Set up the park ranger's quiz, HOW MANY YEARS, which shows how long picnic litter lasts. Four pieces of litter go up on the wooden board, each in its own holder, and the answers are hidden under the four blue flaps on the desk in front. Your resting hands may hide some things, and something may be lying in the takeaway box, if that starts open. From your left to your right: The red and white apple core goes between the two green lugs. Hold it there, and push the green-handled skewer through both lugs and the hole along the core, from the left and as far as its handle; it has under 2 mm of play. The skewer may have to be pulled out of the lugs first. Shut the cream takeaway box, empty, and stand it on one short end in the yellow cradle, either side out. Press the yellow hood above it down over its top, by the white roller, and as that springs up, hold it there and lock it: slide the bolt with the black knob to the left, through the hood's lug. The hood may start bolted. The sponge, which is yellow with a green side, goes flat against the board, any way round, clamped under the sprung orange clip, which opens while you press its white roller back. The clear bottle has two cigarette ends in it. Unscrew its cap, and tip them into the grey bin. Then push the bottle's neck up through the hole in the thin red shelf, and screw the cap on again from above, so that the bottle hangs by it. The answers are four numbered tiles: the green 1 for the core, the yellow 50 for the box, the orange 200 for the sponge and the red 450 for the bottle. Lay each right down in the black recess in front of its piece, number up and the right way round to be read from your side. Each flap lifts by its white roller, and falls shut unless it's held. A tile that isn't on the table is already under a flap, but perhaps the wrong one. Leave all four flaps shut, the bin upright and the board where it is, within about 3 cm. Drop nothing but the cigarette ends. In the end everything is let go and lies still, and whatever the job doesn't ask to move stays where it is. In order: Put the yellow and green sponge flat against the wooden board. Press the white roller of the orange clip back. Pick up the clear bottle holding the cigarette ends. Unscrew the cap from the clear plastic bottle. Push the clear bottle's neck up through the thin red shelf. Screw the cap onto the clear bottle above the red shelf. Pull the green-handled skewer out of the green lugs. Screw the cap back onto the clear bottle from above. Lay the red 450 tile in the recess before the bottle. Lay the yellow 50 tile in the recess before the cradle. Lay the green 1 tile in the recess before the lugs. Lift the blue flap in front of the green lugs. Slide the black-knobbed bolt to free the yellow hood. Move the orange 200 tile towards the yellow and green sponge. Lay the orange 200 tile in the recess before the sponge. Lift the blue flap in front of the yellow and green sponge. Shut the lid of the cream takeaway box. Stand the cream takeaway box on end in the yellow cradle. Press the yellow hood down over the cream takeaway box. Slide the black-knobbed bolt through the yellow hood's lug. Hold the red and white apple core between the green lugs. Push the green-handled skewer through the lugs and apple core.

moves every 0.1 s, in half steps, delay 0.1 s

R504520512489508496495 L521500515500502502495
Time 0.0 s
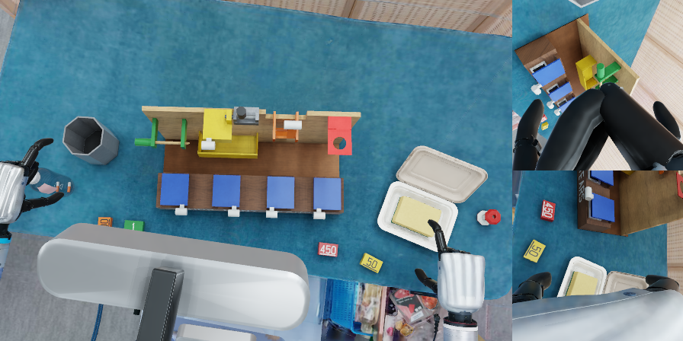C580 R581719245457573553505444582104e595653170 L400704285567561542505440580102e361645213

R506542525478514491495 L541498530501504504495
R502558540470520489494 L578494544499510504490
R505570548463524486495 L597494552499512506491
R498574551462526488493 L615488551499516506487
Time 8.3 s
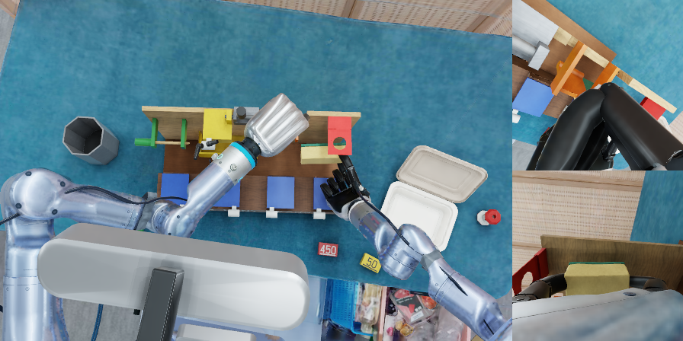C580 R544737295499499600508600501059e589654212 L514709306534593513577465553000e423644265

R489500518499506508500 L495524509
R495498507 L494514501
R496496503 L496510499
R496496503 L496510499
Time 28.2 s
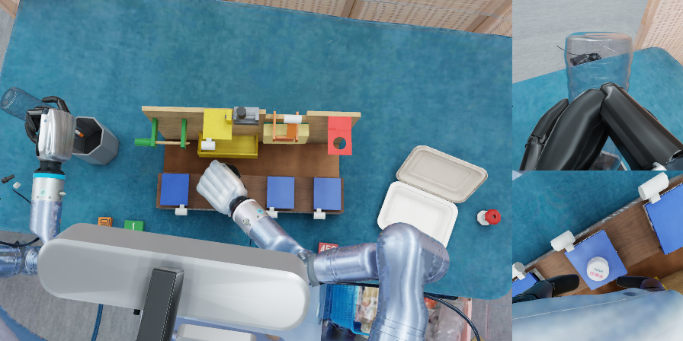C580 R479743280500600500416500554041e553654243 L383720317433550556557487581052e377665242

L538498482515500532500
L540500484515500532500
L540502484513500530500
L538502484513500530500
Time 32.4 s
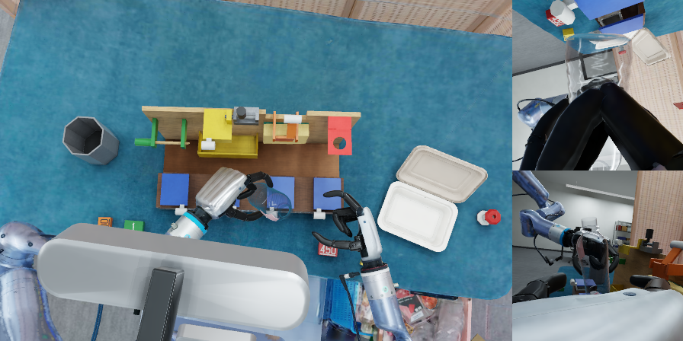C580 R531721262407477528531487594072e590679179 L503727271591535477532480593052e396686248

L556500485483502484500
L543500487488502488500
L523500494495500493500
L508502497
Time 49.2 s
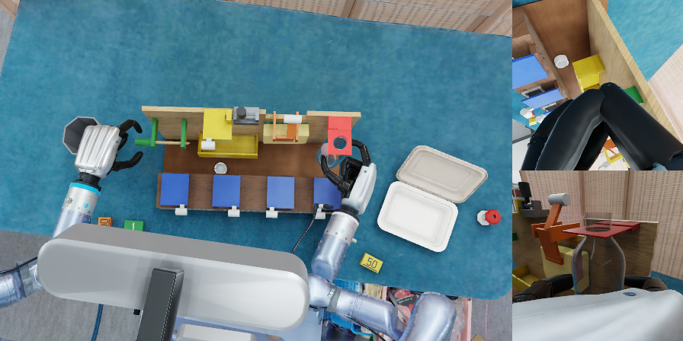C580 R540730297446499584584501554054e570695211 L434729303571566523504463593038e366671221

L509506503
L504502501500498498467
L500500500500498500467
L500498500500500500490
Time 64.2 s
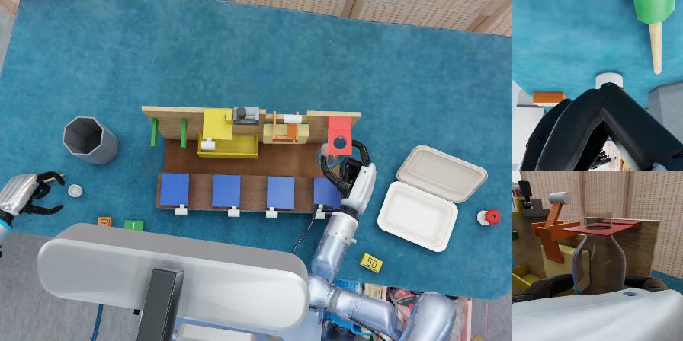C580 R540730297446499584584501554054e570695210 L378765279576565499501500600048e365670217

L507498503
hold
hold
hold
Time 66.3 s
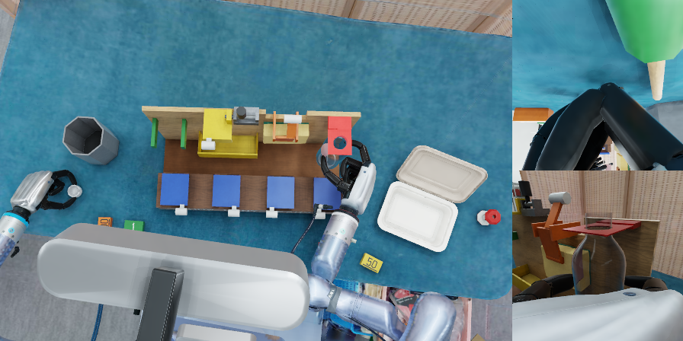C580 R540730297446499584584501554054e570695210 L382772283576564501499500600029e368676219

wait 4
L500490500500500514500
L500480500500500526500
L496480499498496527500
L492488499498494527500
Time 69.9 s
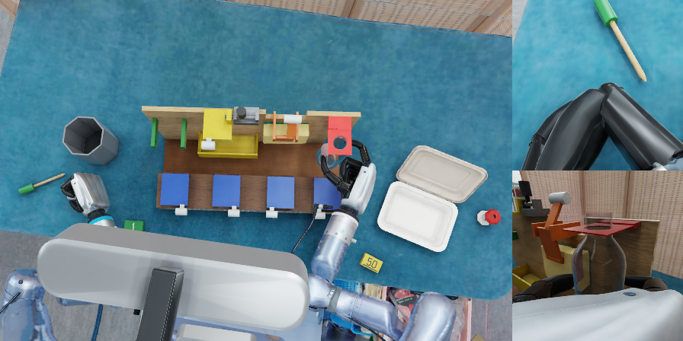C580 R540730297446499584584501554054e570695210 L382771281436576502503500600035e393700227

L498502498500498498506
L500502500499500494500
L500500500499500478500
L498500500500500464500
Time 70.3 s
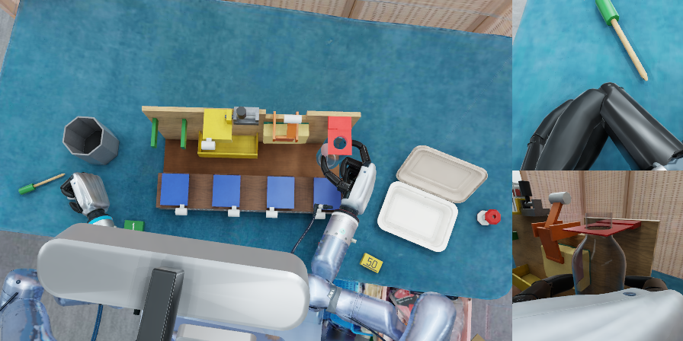C580 R540730297446499584584501554054e570695210 L382771281437577501502500600040e392700227

L492496501499500456500
L494498499498500448500e425424498
L492496501498500446500
L492496499496502450500
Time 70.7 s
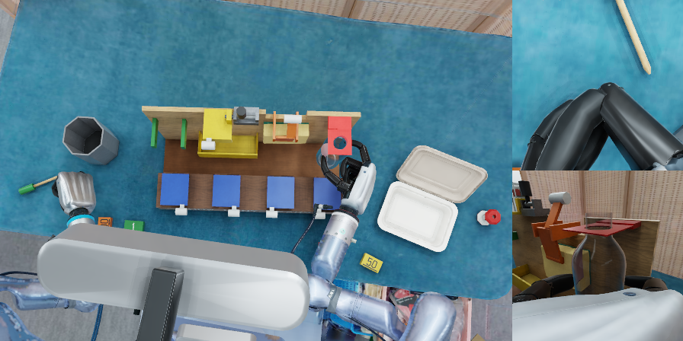C580 R540730297446499584584501554054e570695210 L383771281471596501502499600040e377687226

L494496499498502450505
L494498499498502448505
L493498497497502452500
L491498497497502458500
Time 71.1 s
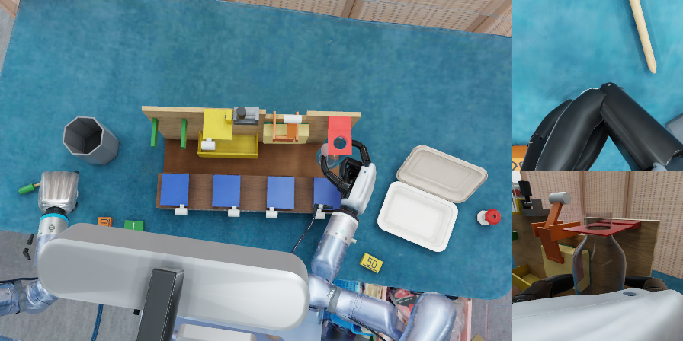C580 R540730297446499584584501554054e570695210 L383771281511599501501499600042e367672222

L493498497498502464500
L491500497498504472500
L496500499498504474500
L496498499498502474500
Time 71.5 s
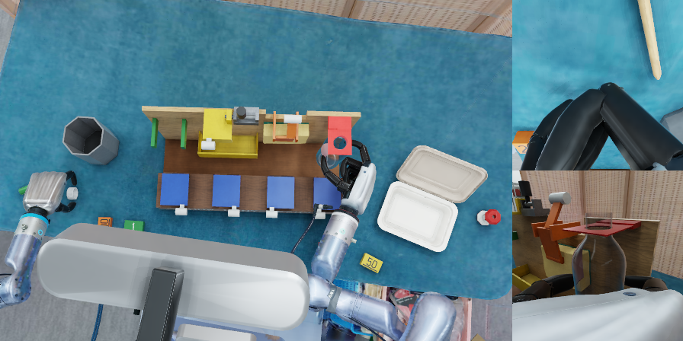C580 R540730297446499584584501554054e570695210 L382771281538592500501500600042e364666217

L495500497498502474500
L495500497499504478500
L497502496499504478500
L502500502500504476500
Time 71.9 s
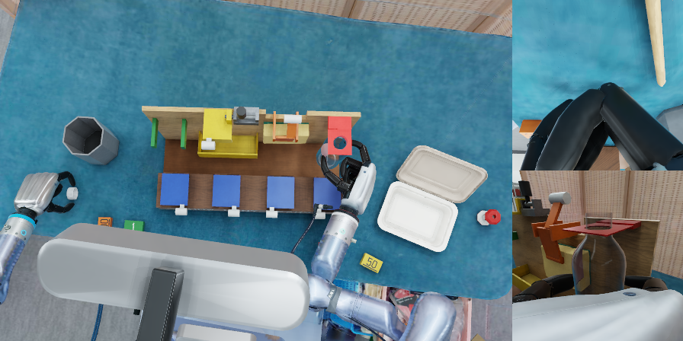C580 R540730297446499584584501554054e570695210 L381771281556583499501501600042e364667217

L502500502502504473505
L504500499502504471505
L504502499501504478500
L506502501501504482500
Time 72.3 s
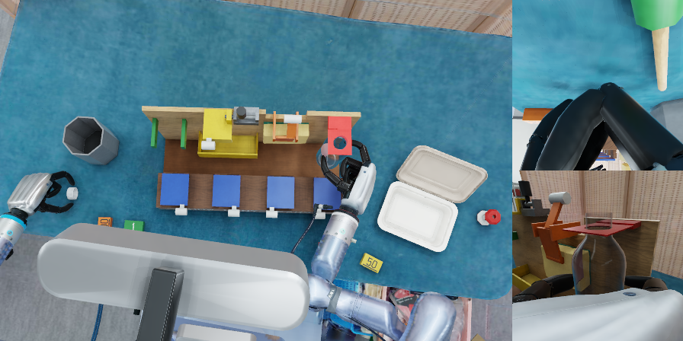C580 R540730297446499584584501554054e570695210 L381771281572569499501500600044e366672219

L504500501500502490500
hold
L503498504
L503498504
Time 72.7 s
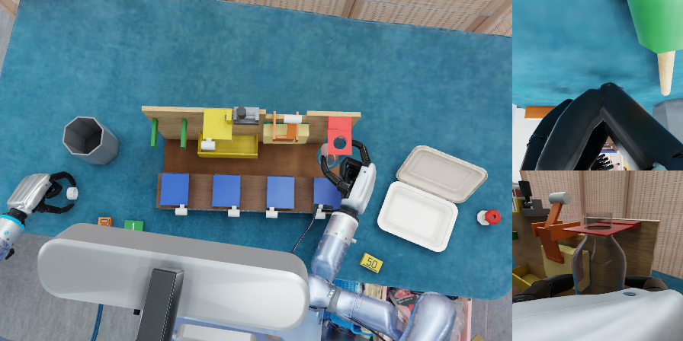C580 R540730297446499584584501554054e570695210 L381771281576565498502500600044e368676219

L502498502
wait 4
L498500502
L496500503500498500500
L496500501500498500474
L498500498500498500474
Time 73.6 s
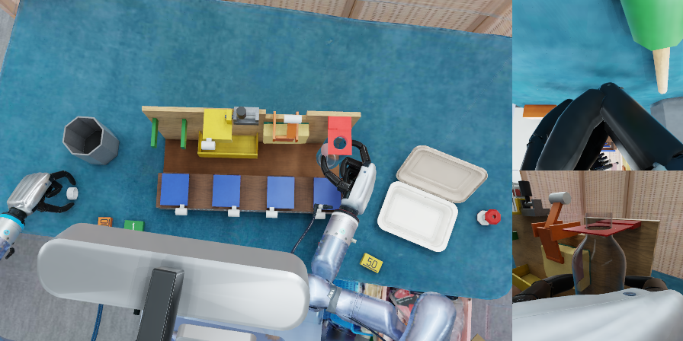C580 R540730297446499584584501554054e570695210 L381771281576565499502500600039e368676219

L498500498500500500489
hold
hold
hold
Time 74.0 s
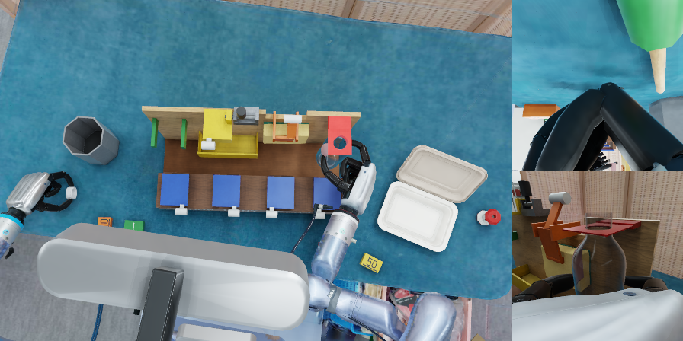C580 R540730297446499584584501554054e570695210 L381771281576565499501500600029e368676219

L502502498500500500507
hold
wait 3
L500486500500500510500
L502472500501500522500
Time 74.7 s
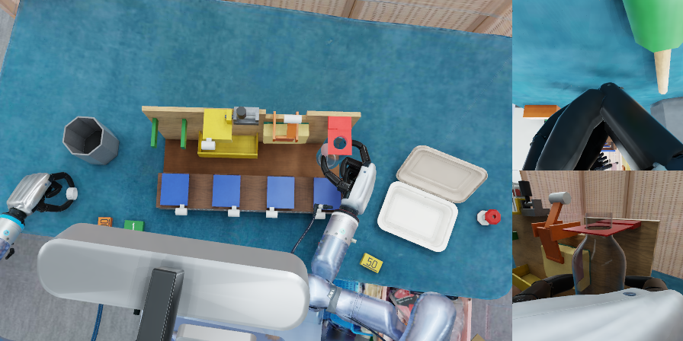C580 R540730297446499584584501554054e570695210 L381771281575566498502500600029e367675219

L511470504505508530500
L521480505507516533500
L533486505510524535500
L537486502512526539500
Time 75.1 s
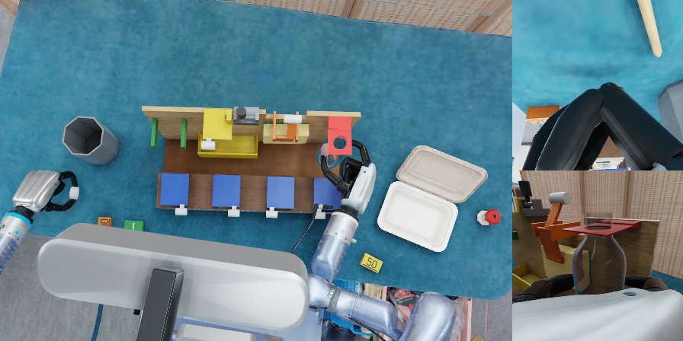C580 R540730297446499584584501554054e570695210 L385767281557582495513496599029e364665218

L539486502512526539500
L539486502510526537500
L537488502512526539500
L541488504512526537500
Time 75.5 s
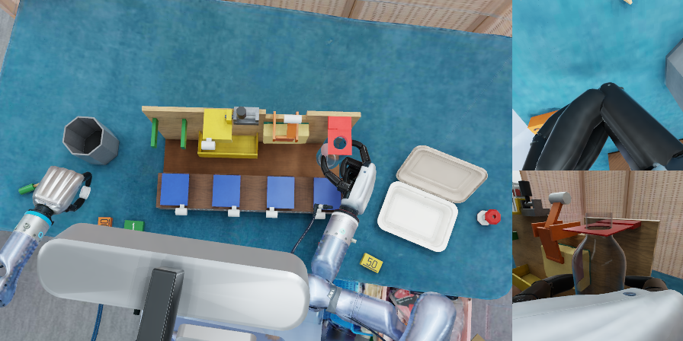C580 R540730297446499584584501554054e570695210 L393764281526596495536495593029e363661218

L543492503513526532500
L542494508517530532500
L542500508520532527500
L540504510524536523500
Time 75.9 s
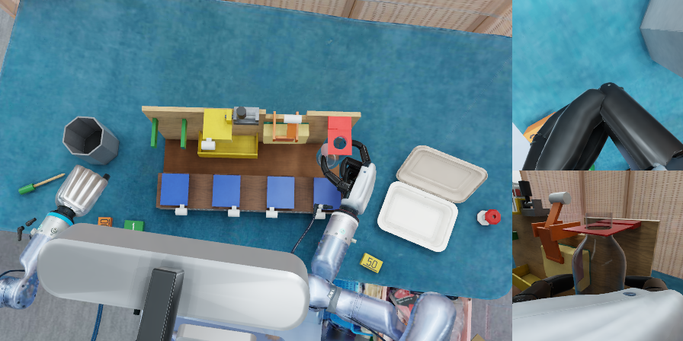C580 R540730297446499584584501554054e570695210 L400763282500600504557497582029e364664219

L536510513528538522500
L535512515530540522500
L538512512529542520500
L537510514529542520500
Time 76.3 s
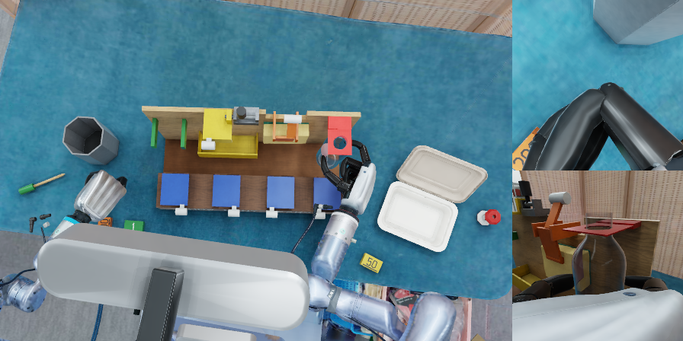C580 R540730297446499584584501554054e570695210 L407765284488596525577493563029e366672221

L539512514531542519500
L539512514531542519500
L536510513527538518500
L532508513525536516500
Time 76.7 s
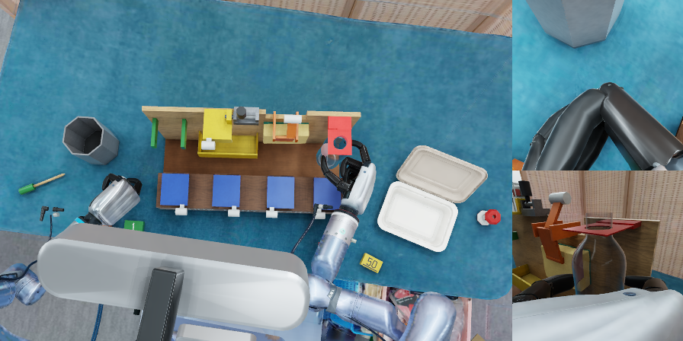C580 R540730297446499584584501554054e570695210 L414768287485586549593495536029e372680224

L526508510520528513500
L523506506516522510500
L515508504509514505500
L507510503505506503500
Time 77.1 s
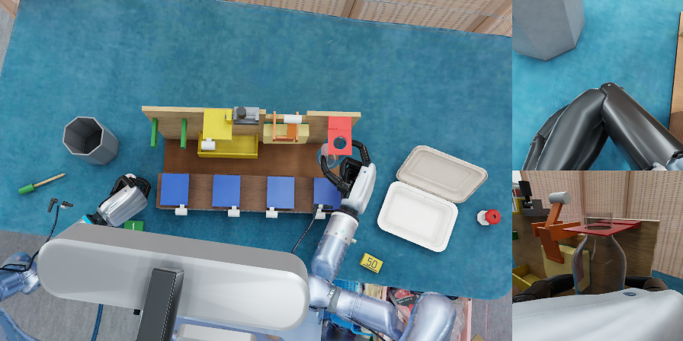C580 R540730297446499584584501554054e570695210 L418770289489578562598499519029e376686226

L504512501
L502514502
L502510502500502500514
L502504502500502500506
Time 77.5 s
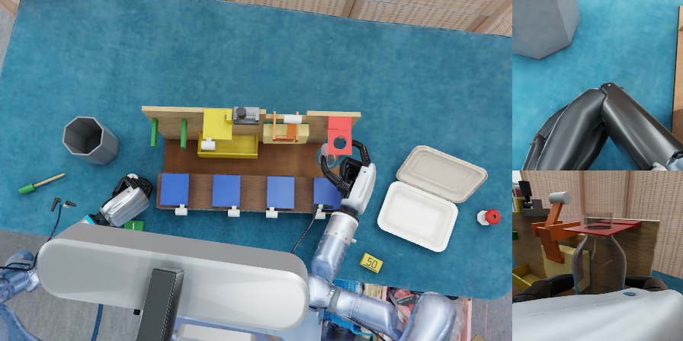C580 R540730297446499584584501554054e570695210 L419772289489577563598500517029e379689226

L502500502500500500507
L500498500500500500510
L500496502498500500512
L498494502496500501510
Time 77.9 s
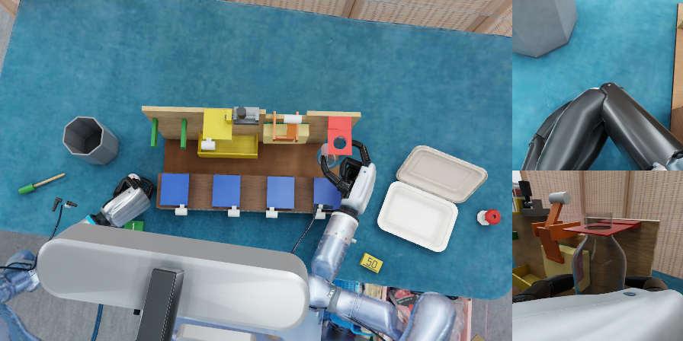C580 R540730297446499584584501554054e570695210 L419772289489577563599500517036e379689227

L500480502483500497509
L498466502473498494506
L493468507470484491505
L495484505468470487500
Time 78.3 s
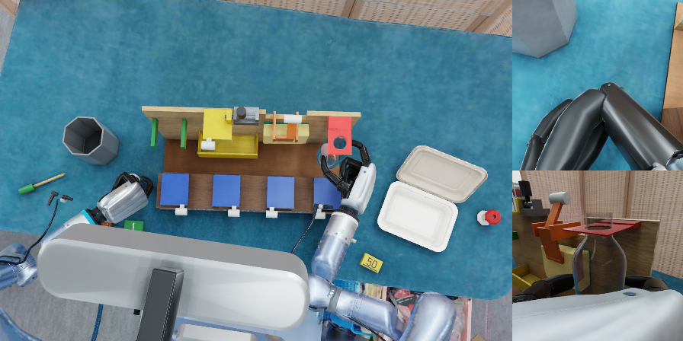C580 R540730297446499584584501554054e570695210 L419768289491586551598498520044e374680230

L498490502465464485505
L499490504465462485505
L497492505467462485505e483466493
L498492502467462483500e485468492
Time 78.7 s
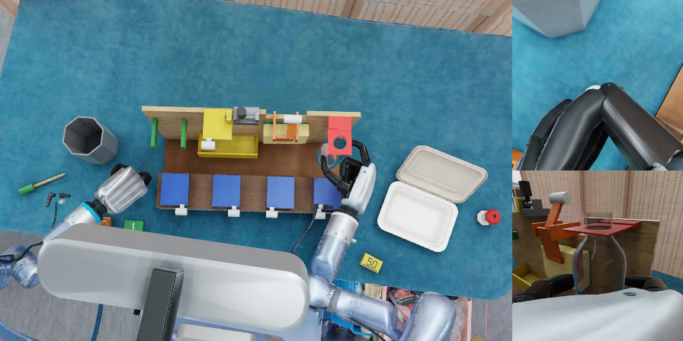C580 R540730297446499584584501554054e570695210 L419766289491596526589496545047e371670232

L496494501469466485505
L496494501472472488500
L500494500480480491500
L502494502487484494500
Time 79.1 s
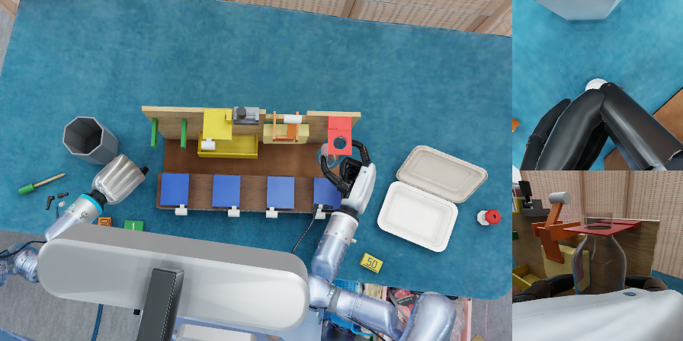C580 R540730297446499584584501554054e570695210 L419764289498600505577499564049e369665231

L500498500493492497500
hold
hold
hold
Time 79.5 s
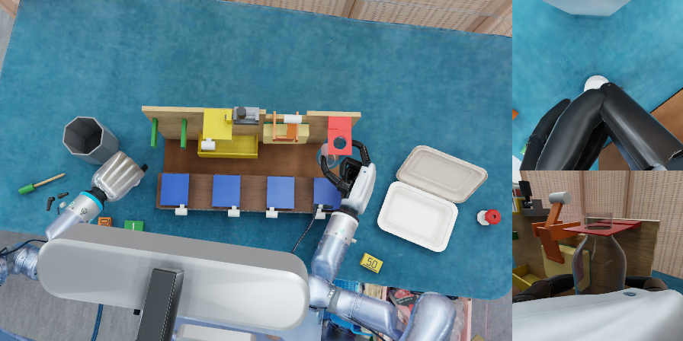C580 R540730297446499584584501554054e570695210 L419764289500600500573500568049e369664232

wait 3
L500508500498516500500
L500514500498530500500
L498520502503530506500
L502520502505520503500
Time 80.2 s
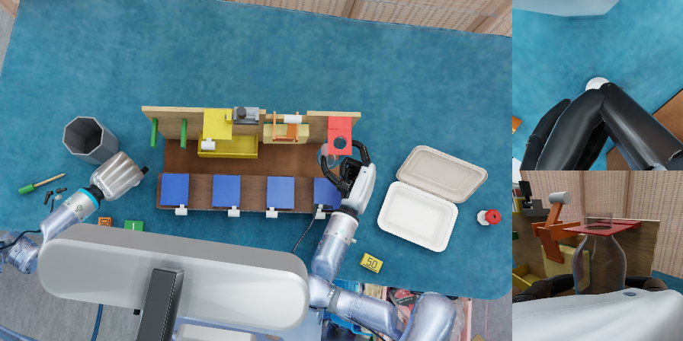C580 R540730297446499584584501554054e570695210 L418766289500600499580500559049e370663234

L506520497502512500500
L506514499500508500500
L506512499500504500495
L504512501502502498495
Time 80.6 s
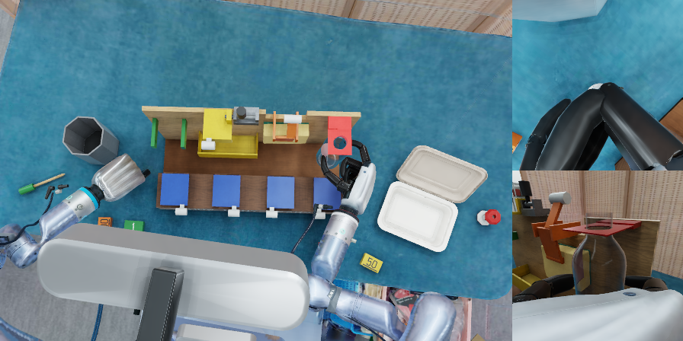C580 R540730297446499584584501554054e570695210 L419770289499600500585501553049e372666237

L504514497
L504514497
L504508497498500500474
L502502498498500500474
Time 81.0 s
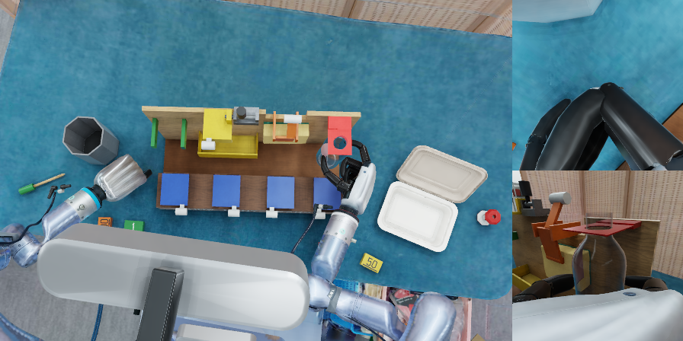C580 R540730297446499584584501554054e570695210 L419772290500600500585500552049e373668237

L502500500500500500494
hold
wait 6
L500474500
L500450502
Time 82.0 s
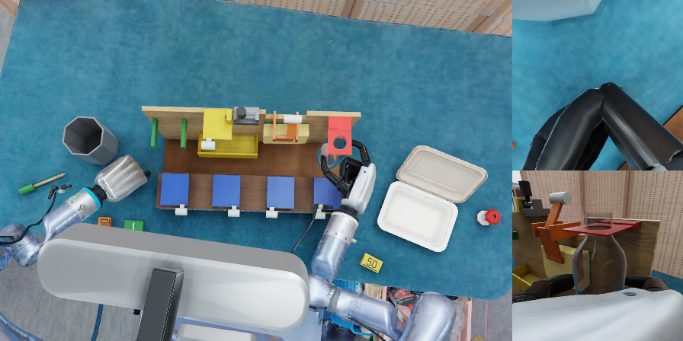C580 R540730297446499584584501554054e570695210 L419771289500600500585500552029e373667237

L497432533506492497500
L499428559510486496500
L504418580515482494500
L506412590517480491500
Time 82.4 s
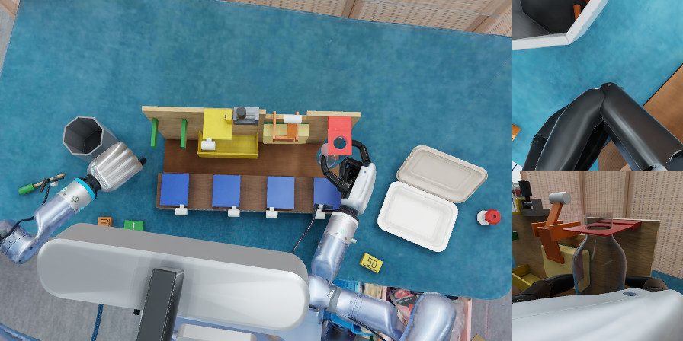C580 R540730297446499584584501554054e570695210 L420758297502600505581495558029e371659237

L510406592515480490500
L516402587515482490500
L523398579514484488500
L528396573514484488500
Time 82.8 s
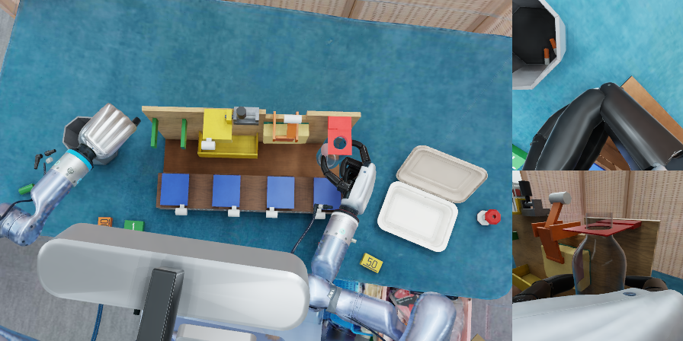C580 R540730297446499584584501554054e570695210 L422739315508598517572483567029e371652238

L537394567515486490500
L548394561512488488500
L563396555511490490500
L575400549511490492500
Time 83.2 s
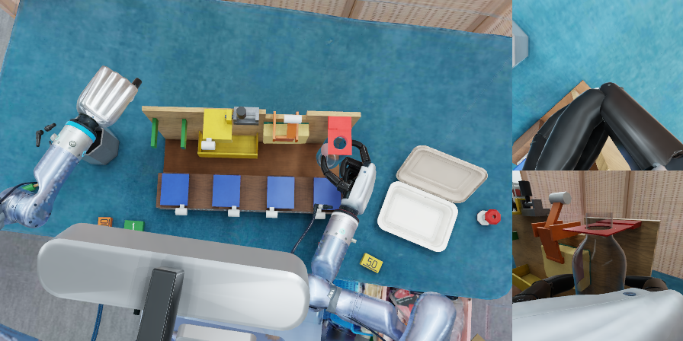C580 R540730297446499584584501554054e570695210 L430718328512595527564471572029e375645242

R500498500 L594412534508492497500
L605422524504492501500
R500496500 L620438505498496500500
R500496500e502492510 L625452495494498503500
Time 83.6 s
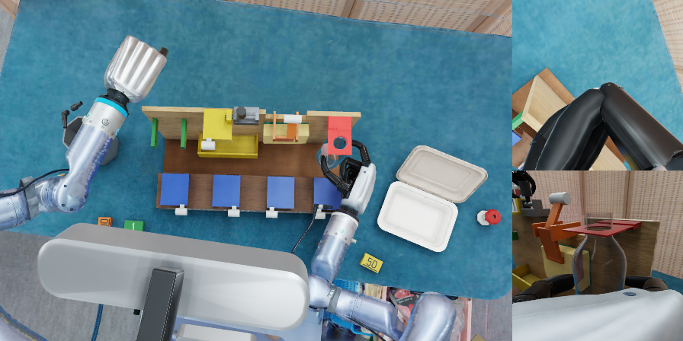C580 R540730297446499584584501554054e570695211 L449701335510594532559468574029e388635252

Re502492510 L629470482489500506500e613450537
L634480475487502506500e620456528
L633488471487502506500
L632496467487502506500
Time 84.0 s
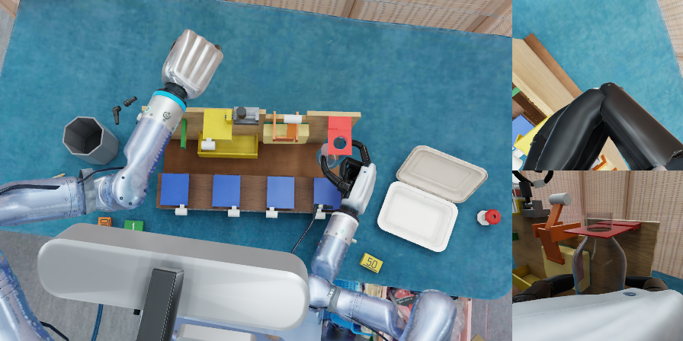C580 R540730297446499584584501554055e571694212 L474695331506597525560477576029e410626258

L632502463487502506500
L631506459489502506500
L628510452488500502500
L625512446488500500500
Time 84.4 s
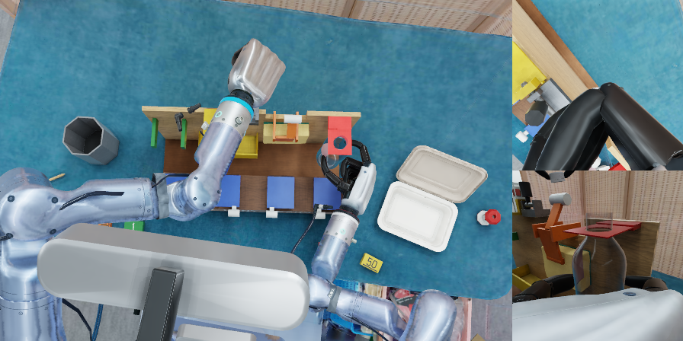C580 R540730297446500584584501554055e571694212 L497696325501598518562486577029e431625259

L620518441486498500500
L617524435486496500500
L605528431488494498500
L590530431488494498500
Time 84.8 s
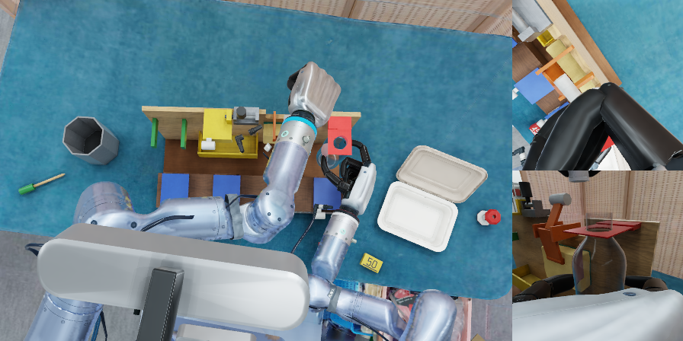C580 R540730297446499584584501554055e571694212 L524700312500600507560494580029e455630253

L570528440490494500500
L558524446494496499500
L540518459496498501500
L530512469496498501500
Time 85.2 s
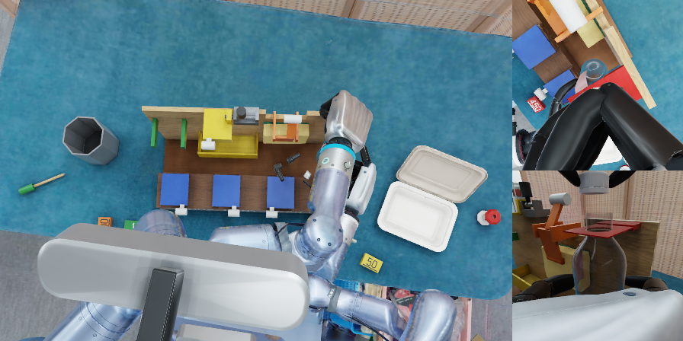C580 R540730297446499584584501554055e571694212 L537706301500600501557499582029e468637245

L514504486
L505500495
hold
L502496502
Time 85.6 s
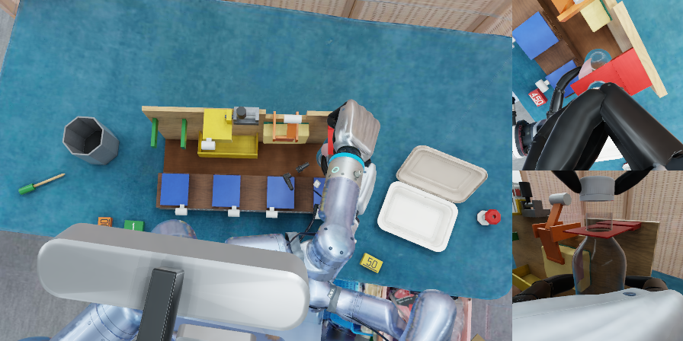C580 R540730297446499584584501554055e571694212 L539707298500600499556501583029e472639242

L502496502
hold
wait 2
L502506500
L502512500
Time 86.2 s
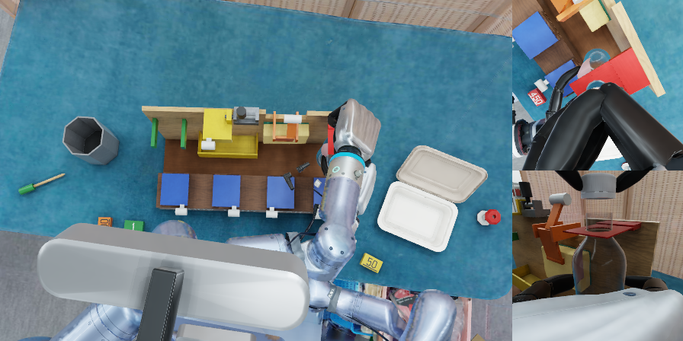C580 R540730297446499584584501554055e571694212 L540707298500600500556500583029e472639242

L502510500
L502510502
L500512502
L500512500
